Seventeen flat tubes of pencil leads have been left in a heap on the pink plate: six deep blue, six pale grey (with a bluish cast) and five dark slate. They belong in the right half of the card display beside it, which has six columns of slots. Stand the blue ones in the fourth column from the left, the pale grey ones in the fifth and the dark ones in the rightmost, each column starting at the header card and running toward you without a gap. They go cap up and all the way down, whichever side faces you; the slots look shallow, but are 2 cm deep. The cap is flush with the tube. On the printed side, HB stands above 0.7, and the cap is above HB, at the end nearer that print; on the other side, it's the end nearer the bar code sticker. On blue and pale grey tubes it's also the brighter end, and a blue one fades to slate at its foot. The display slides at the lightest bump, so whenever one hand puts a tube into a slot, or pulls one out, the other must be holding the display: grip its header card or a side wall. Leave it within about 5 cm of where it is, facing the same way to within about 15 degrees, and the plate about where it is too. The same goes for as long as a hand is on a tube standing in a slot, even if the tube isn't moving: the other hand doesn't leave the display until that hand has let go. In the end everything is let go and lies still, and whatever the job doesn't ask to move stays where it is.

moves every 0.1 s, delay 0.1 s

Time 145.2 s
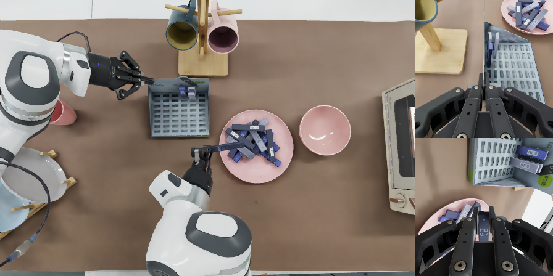C583 R498683266521573565490436576018e572585162 L459681313577564502502500400003e395601199

R500485491517514514490 L498506499
R500485491518514515490 L497506499
R500485491518513515490 L497506499
R499486492518513515490 L497506499
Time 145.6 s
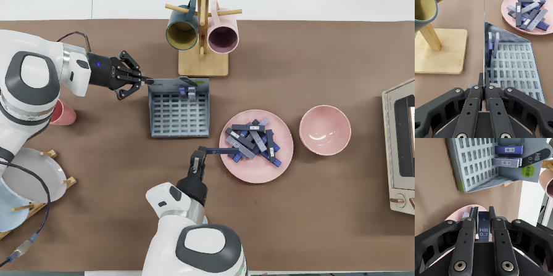C583 R495680265520564574512424563018e571585160 L459681313577564502502500400003e395601199

R499486492518512516490 L498506499
R497486493518511516490 L498506499
R497488494518511517490 L497506499
R496489494518510517490 L498506499
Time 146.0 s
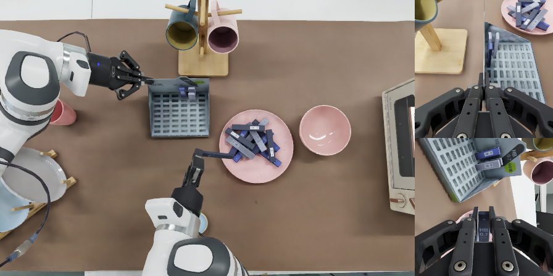C583 R492677264519554582533418546018e570585159 L459681313577564502502500400003e395601199

R495490495519510517490 L498506499
R493491495519509517490 L497506499
R492491496519508518490 L497506499
R491491496519507518490 L497506499
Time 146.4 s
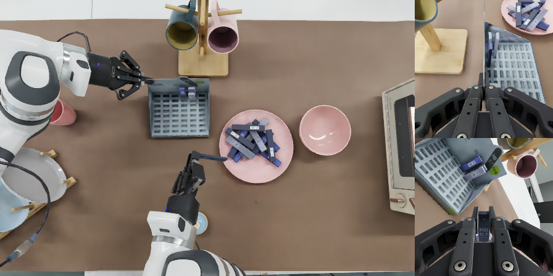C583 R489673262518542589553420527018e569585158 L459681313577564502502500400003e395601199

R491491496519507519490 L498506499
R490490496519506519490 L497506499
R489489496519505519490 L497506499
R488489497519505520490 L497506499
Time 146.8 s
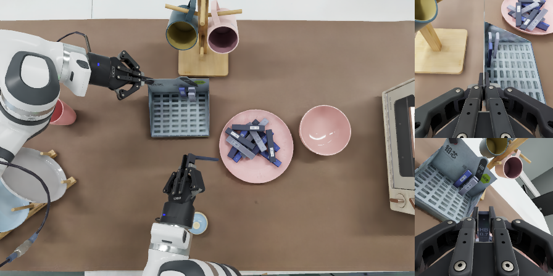C583 R486671261517530594571430510018e565586157 L459681313577564502502500400003e395601199

R491491498514503513490 L497506499
R494493500509502507490 L497506499
R496494501505501502490 L497506499
R497493502504501501490 L497506499
